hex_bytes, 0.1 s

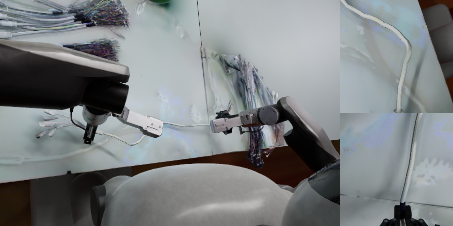R 585 644 104, -4 100 -1, -23 0 97, 7. L 120 644 60, 13 98 -18, -23 -14 -96, 14. Camera 701, 50 85 17, 86 -51 0

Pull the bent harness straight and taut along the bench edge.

7E78368067EF7FE7DAFFF85D79C80D7F87D88E6FFF
